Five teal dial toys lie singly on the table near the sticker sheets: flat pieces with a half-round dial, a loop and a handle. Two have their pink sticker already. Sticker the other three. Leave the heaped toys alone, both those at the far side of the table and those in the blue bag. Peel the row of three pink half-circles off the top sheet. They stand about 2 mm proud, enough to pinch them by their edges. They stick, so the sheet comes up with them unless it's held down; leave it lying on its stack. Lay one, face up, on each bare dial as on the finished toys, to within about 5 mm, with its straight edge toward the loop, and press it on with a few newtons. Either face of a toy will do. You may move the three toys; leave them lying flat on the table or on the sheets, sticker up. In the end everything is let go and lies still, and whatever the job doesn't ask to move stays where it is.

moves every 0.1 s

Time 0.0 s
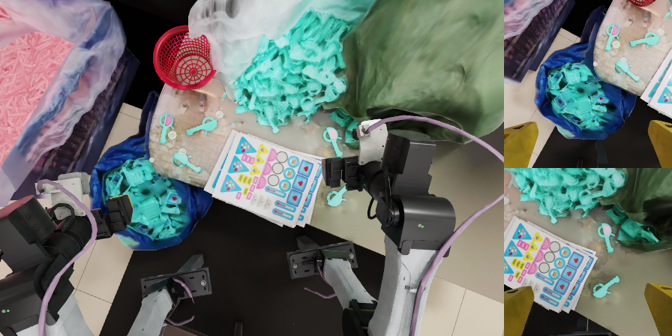C585 R553658269489591539599507512094 L418654243495589545598497518095

R495505502499501500495 L508503501500503501495
R489510504497503500495 L516506501500506502495
R478523508494507499486 L533512502501512503485
R470531513492511499488 L546515501502516505487
R463544518490516499478 L561518502504521507476
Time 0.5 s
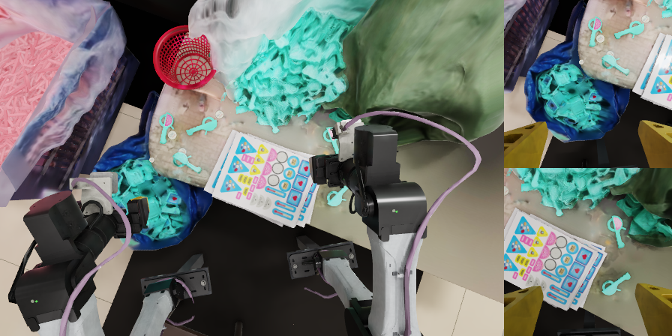C585 R544666269490595531599507510074 L430659243500590544600499501073

R460551522489520499483 L568521505506524508482
R460556523489523499475 L571525508507525508473
R460558524489524500483 L569526510508524508482
R463560522490525501483 L569527513509524507474
R465562520490525502491 L569526514511524506482
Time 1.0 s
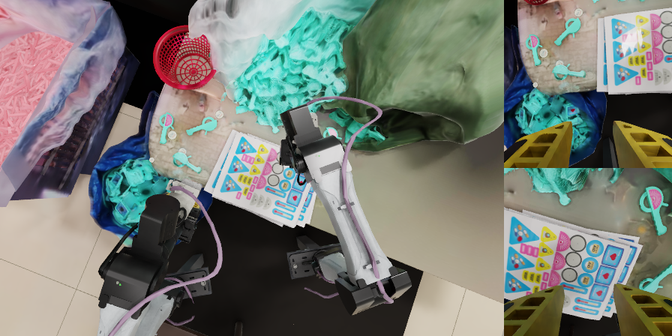C585 R527690276497599511599504488039 L461672244512588545591508460030

R469564517490524502495 L570528515512524505474
R471565515489522503500 L572532517512525505483
R477558511491519504500 L573535517512526504484
R482551507492516504500 L573535518513528503492
R488536503495513504500 L573537517514529502500
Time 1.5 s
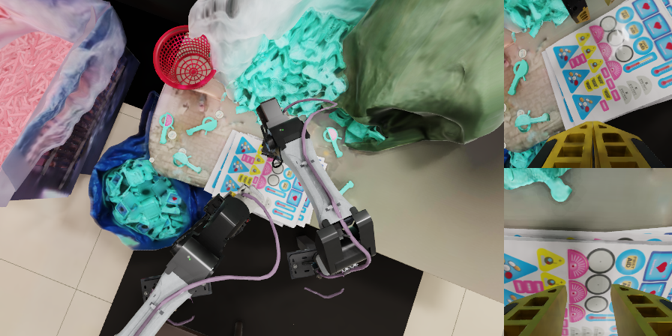C585 R519713280497600498594502467037 L487688246522586545572517433000

R490525502496509504500 L573538516515531501500
R493514501498506503500 L571542515515531500500
R496508500498504501500 L568545513515532498500
R498505498498502500500 L557541511513529497500
R500505497 L547535509512526496500
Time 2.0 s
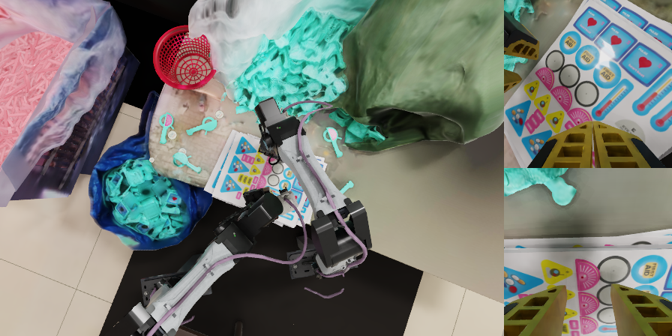C585 R516718281494600497592505460037 L511711250536583543539528412000

R500505496 L535521507510520495500
R500504496 L527513505509516495500
R500504497 L518504502506511496500
R500503497 L513501500504508497500
R500501498 L508501498502505498500
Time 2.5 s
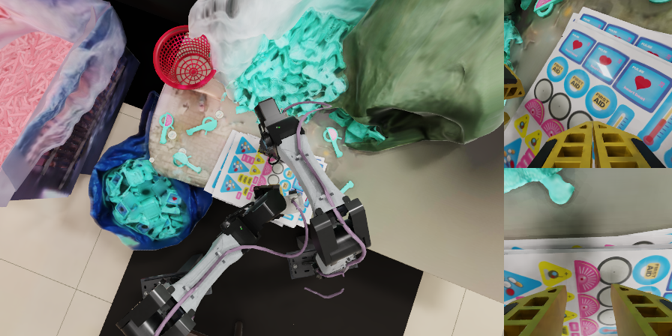C585 R516719281494600496591504459037 L518716253545578544528534410000

L506502497501504499500
L504504496500503500500
L503505496499503500500
L502505496
L501504497
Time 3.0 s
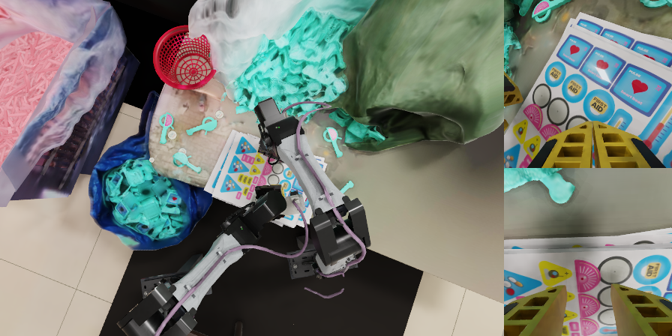C585 R516720281494600496591504459037 L519716253547577543526534410000

L501502498
hold
hold
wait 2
R499505499 L501505499
R498510498 L502511497
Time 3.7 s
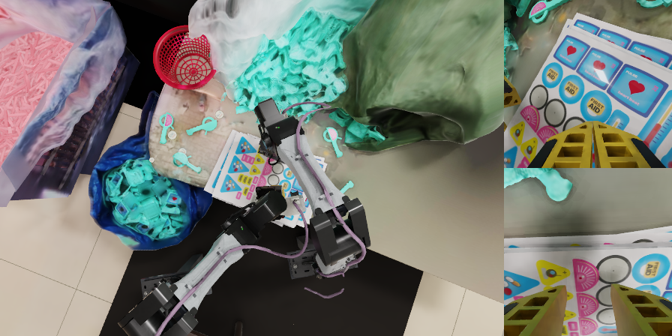C585 R516720280494600494591503459037 L519717252548577542525534409000

R497514498 L504515496
R496516500 L504516496
R495515503 L504513499
R496514504 L503510502502498499500
R497514504501500501500 L500508502501497499500
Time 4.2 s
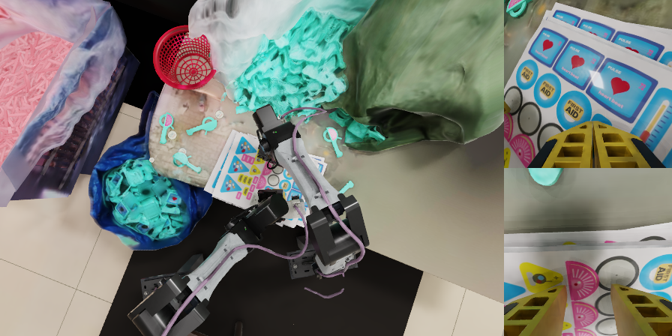C585 R516725278495600494592502460037 L521724250548578540523533409000

R499514503 L498507502500497500500
R499512502500500500500 L494511499499497502500
R499510502 L492514497497497504500
R500510501 L492514497497497504500
R500511501 L492514496497497504500
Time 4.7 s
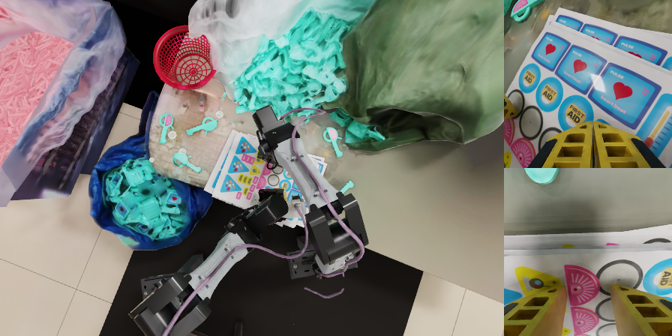C585 R516726278495600493592502460037 L522724250549576542523534409000

R500511500 L492514496497497504500
R500511500 L491514496496497505500
R500511500499500499494 L491514496496497505500
R500511500499500499494 L491514496496497505500
R501511500499500499492 L491514496496498505500
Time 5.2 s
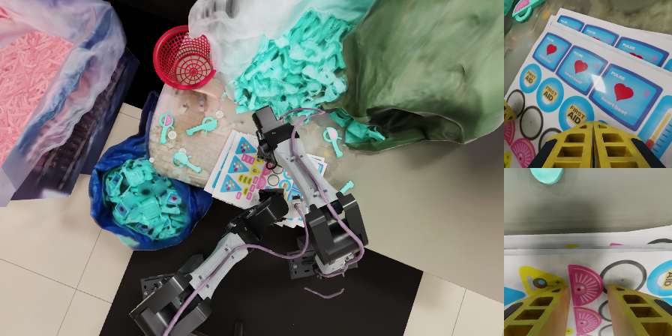C585 R515726278494600494592503460031 L522724250549576542524535409000

R503511499498500499495 L491513496496498505500
R503511499498500498492 L491513496496499505500
R504511498498500498494 L492513496496499505500
R505511498498500498490 L492513496496499505500
R505511498498500498493 L491513496496499505500
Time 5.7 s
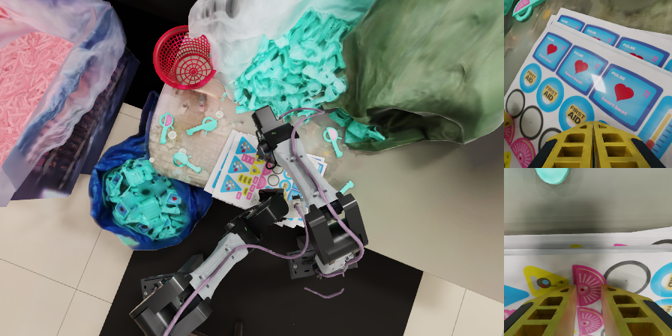C585 R515726278493600494592504460018 L522724250549576542525534409000

R505509499498500498490 L492513496497499505500
R503507500499500498492 L491513495496499505500
R502501501500500499493 L491513495496499505500
R501496503501500499493 L491513495496499505500
R502489503 L491513495496499505500
R502482503 L492513496496499505500
R501474504 L491513496496499505500
R501467504 L492513496497499505500
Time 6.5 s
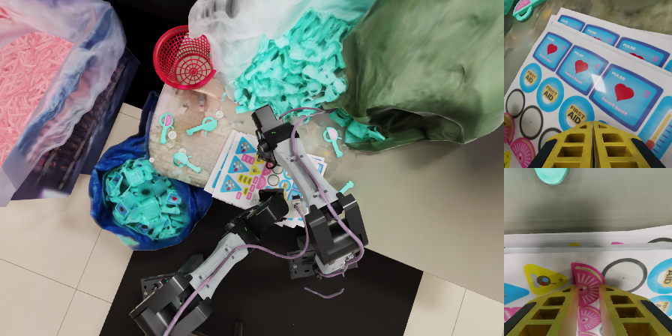C585 R515725278494600494592503460017 L522724250549576542525534409000

R501470504 L491513496497499505500
R501476504 L491513496496499505500
R502481504 L491513495496499505500
R501482505503500501490 L491513495496499505500
R500482507504500501490 L491513496496499505500
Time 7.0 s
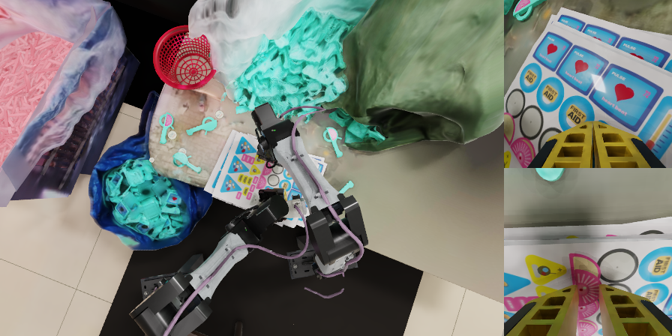C585 R515723277495599491592501460016 L522724250549576543525534410000

R500482507504500501504 L491513495496499505500
R499483507505500501500 L491513495496499505500
R500486505504500501500 L492513495497499505500
R501491503503500500490 L491513496497499505500
R501497502 L491513496496499505500
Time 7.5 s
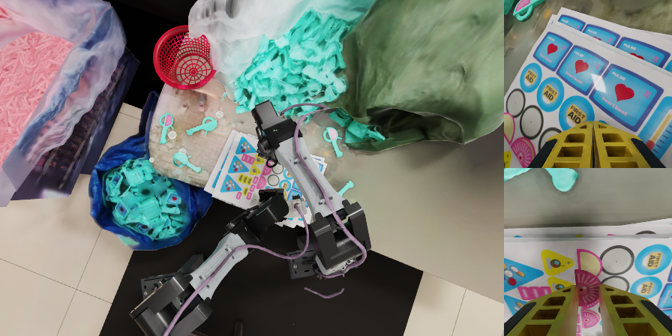C585 R515718279494600495592504460016 L522724250549576543525535410000

R500501501500499500504 L491513495496500505500
L492513495496500505500
L491513495496500505500
R499502500500500500490 L491513496496500505500
L491513496496500505500
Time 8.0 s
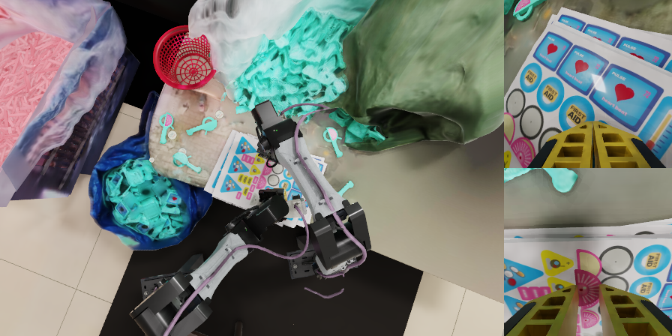C585 R515718279494600496592504460016 L522724250549576543525535410000

R500501500500500500504 L491513496496499505500
L491513496496499505500
L491513496496499505500
R499501500500500500490 L491513496496500505500
R506499496500501500490 L491513495496500505500
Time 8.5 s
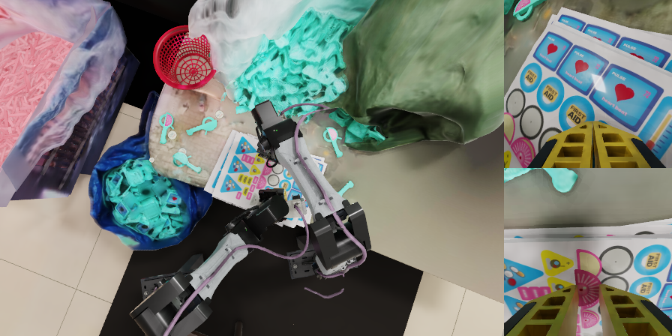C585 R515718279494600496592504460017 L522724250549576543525535410000

R512495492500503500504 L491513495496500505500
R527493481500507500500 L491513496496500505500
R540490472500511500490 L491513496496500505500
R555492462500514500490 L491513496496499505500
R561495457500517500504 L491513496497499505500
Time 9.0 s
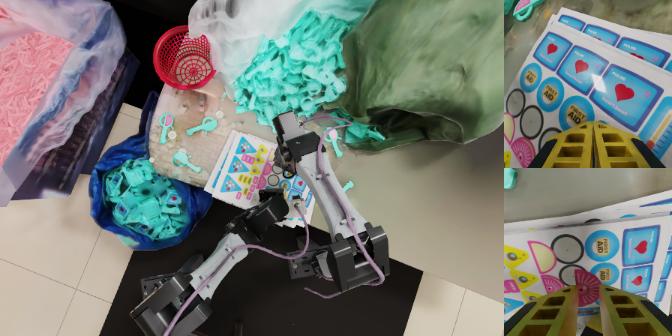C585 R529715270494600496586504450017 L522724250549576543525535410000

R565501454500518500500 L491513496496499505500
R565505454500517500490 L491513495496500505500
R562510456500516500490 L491513495496500505500
R560513457500514500504 L491513495496500505500
R549516463500511500500 L492513495496500505500
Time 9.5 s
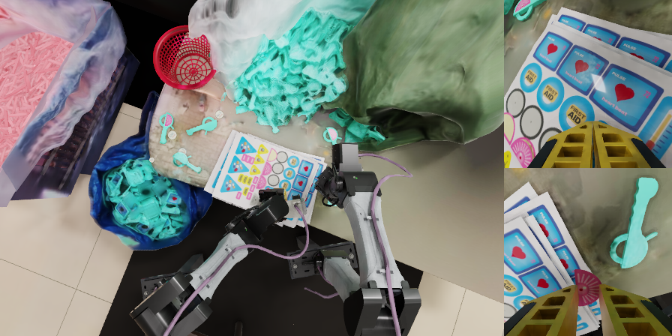C585 R556716251493600498569504427017 L522724250549576543525534410000

R540518469500508500490 L491513496496500505500
R526517480500503500490 L491513496496499505500
R517516488500501500504 L491513496496499505500
R508511495 L491513496496499505500
R503507497500498500490 L491513495496500505500
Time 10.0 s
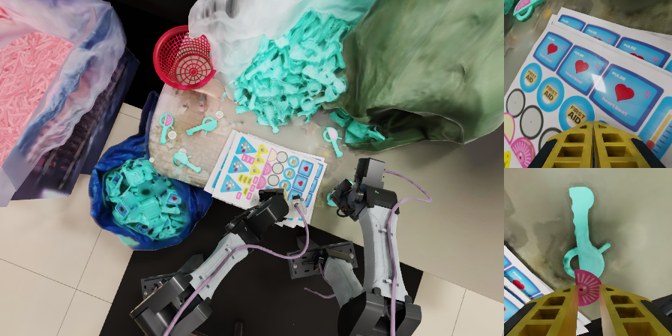C585 R565721244493600499563504423017 L522724250549576543525534410000

R500505498 L492513495496500505500
R500505496499499501504 L491513495496500505500
R500505496 L491513495496500505500
R500505496499500501490 L491513495496500505500
R499504496 L491513495496500505500
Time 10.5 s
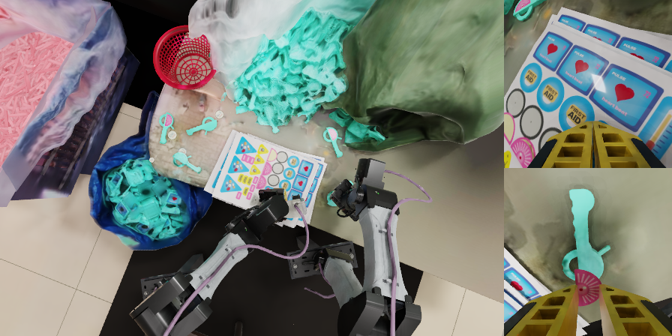C585 R565721244493600499564504423017 L522724250549576543525534410000

R499503497499500501504 L491513496496500505500
L491513496496499505500
R499500500500500500490 L491513496497499505500
L491513496496499505500
L491513495496500505500
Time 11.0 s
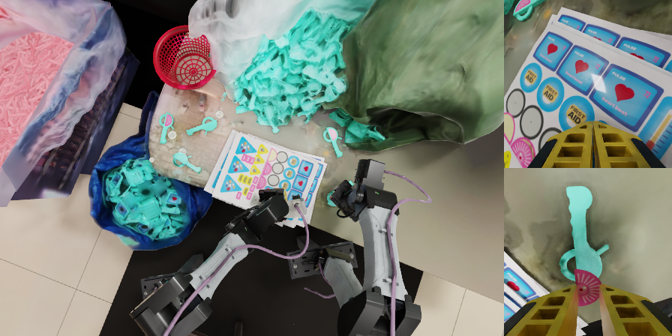C585 R566722243492600499564504423017 L522724250549576543526534410000

L491513495496500505500
R499504500 L491513495496500505500
R499508499 L491513495496500505500
R499512499 L491513495496500505500
R500514500 L491513496496500505500
R500513501 L491513496496500505500
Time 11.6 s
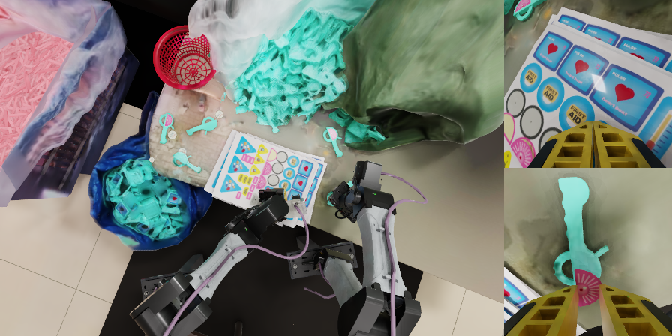C585 R565725242492600498564503423017 L522724250549576543526534410000

R500512502 L491513496497499505500
R500510503 L491513496497499505500
R500508503 L491513496496500505500
R500506502 L491513495496500505500
R500504502 L492513495496500505500
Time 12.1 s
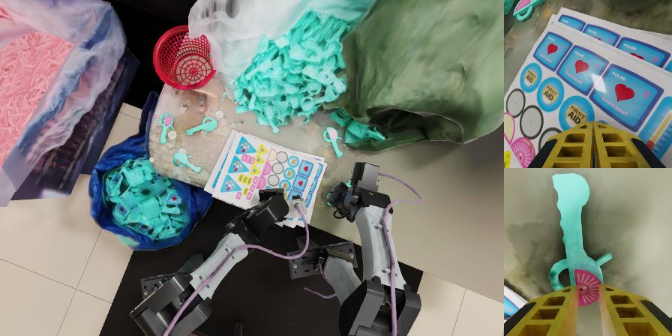C585 R565729242492600499564504423017 L522724250549576543526534410000

R500503502 L491513496496500505500
R500502501 L491513496496500505500
L491513496496500505500
L491513496497499505500
L491513496497499505500
L491513496496500505500
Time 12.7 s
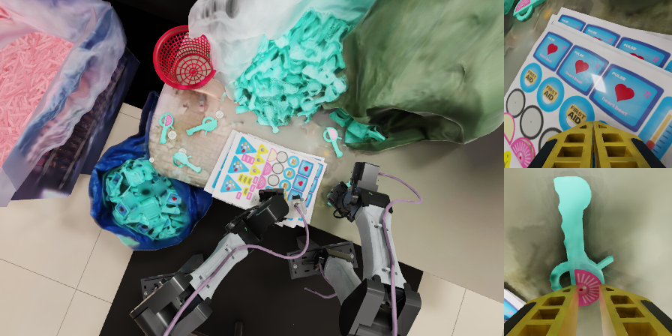C585 R565729243493600499564504423017 L522724250549576543526534410000

L491513495496500505500
L491513495496500505500
L491513496496500505500
L491513496496500505500
L491513496496499505500
L491513496497499505500
L491513496497499505500
R500501500 L491513495496500505500
R500502500 L491513495496500505500
R500502500500501500514 L491513495496500505500
R500502501500501500512 L491513495496500505500
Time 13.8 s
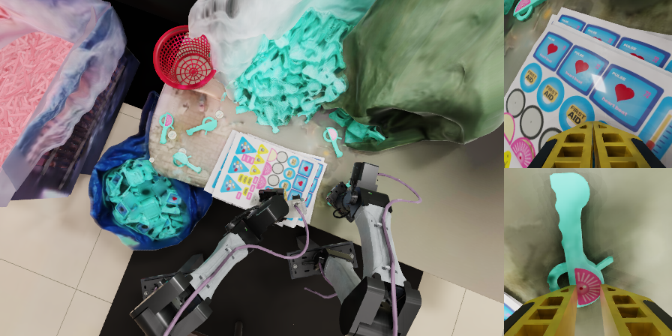C585 R565730242492600498564504423024 L522724250549576543526534410000

R500496501500501500510 L491513495496500505500
R500490501 L491513496496500505500
R500485501 L491513496496500505500
R500481502 L491513496496499505500
R501482504 L491513496497499505500
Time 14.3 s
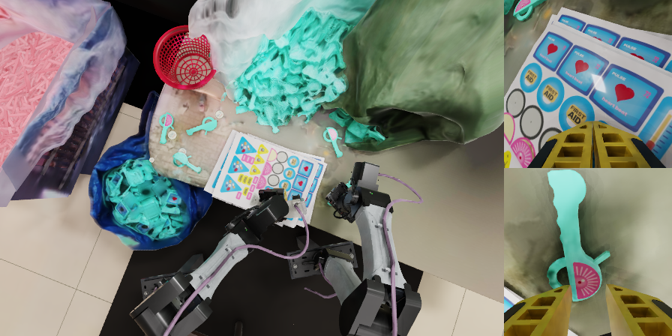C585 R565728242492600497563503423029 L522724250549576543526534410000

R501485504 L491513496497499505500
R503490506502499500479 L491513495496500505500
R506492510502499500479 L491513495496500505500
R506497511502499500487 L491513495496500505500
R504502509 L491513495496500505500
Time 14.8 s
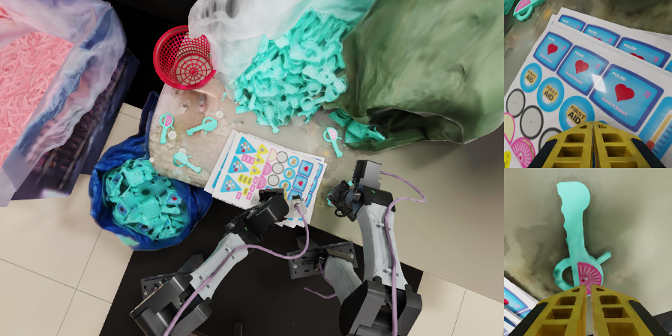C585 R566727243492600497563503423002 L522724250549576543526534410000

R503507506 L491513496496500505500
R503509506 L491513496496500505500
R501511500501499500500 L491513495496500505500
R499511494499499501500 L491513496497499505500
R499510491498499501500 L491513496497499505500
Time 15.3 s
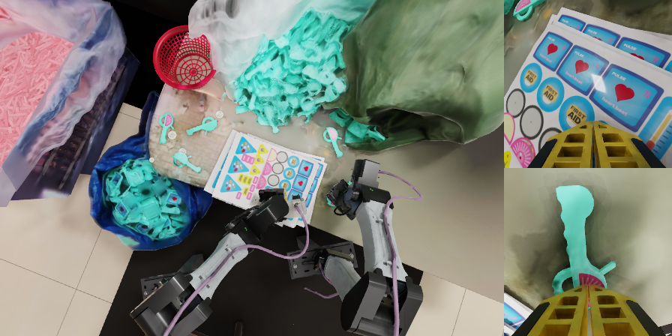C585 R566729244492600498563503423001 L522724250549576543526534410000

R497514487496499502500 L491513495496500505500
R497513487496499502500 L491513495496500505500
R498512488495499502500 L491513495496500505500
R498511489496499502500 L491513495496500505500
R498511489496499502500 L491513495496500505500
R498511489496499502500 L491513496496500505500
R498511489496499501500 L491513496496499505500
R498511489496499501500 L491513496496499505500
R498511489496499501500 L491513496496500505500
R498511489496499501500 L491513495496500505500
R498511489496499501500 L491513495496500505500
R498511489496499501500 L491513496496499505500
R498511489496499502500 L491513496496500505500
R498511489496499501500 L491513495496500505500
R498511489496499501500 L491513495496500505500
R498511489496499501500 L491513496496499505500
R498511489496499501500 L491513496496500505500
R498511489495499501500 L491513496496500505500
R499505494495499501500 L495507498496500505500
R500500500496499502500 L499500500497500505500
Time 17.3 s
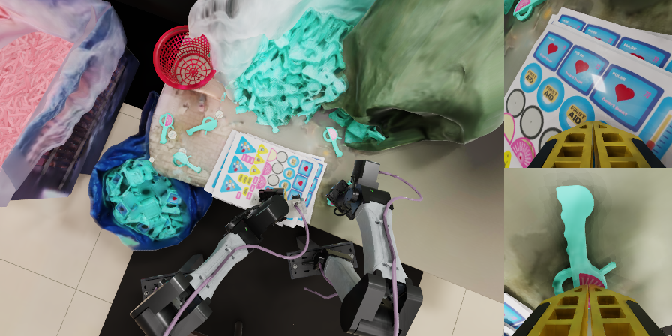C585 R566729244492600498563503423001 L522724250548577542525534409000

R500491499496499501500 L499491500497499505500
R500483499497500501500 L499483499497500504500
R492475502504494503500 L496480501494491505514
R486470504511488505500 L493477503491482507509
R469467506519479511496 L487473507486469509519
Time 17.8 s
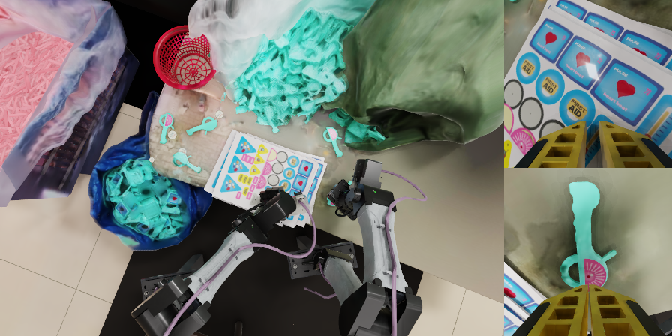C585 R564724245490599502567508426000 L521722250537584538531528409013

R455468507524473515500 L481473510482459511511
R443476505524469520500 L474478513477453512521
R437482504523468523500 L466485510473450513514
R436488506521469526500 L461491505470451511509
R437490510522470527500 L457492504469452509500
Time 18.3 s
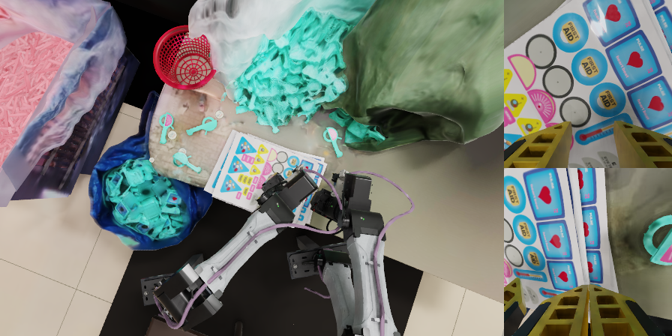C585 R543717245462591519581542458000 L517716255508597523572510432036

R445494512520475526500 L461493501472458505500
R452496514519478524500 L470493497475465502500
R466496515516484519500 L481493493481475500500
R475496514514487515500 L490492493486482499500
R485493513512492510500 L496490495492489498500
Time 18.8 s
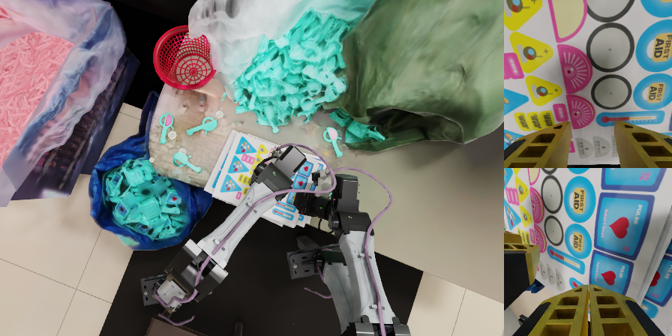C585 R530720246439577519574564480000 L509718255498600499592501461037

R490492510510494506500 L499488498496493497500
R493492508508496504500 L499486502499496497500
R495493506507496503500 L499486504501497497500
R496494505506496502500 L500486506501498497500
R496494504505497502500 L500486506502498497500
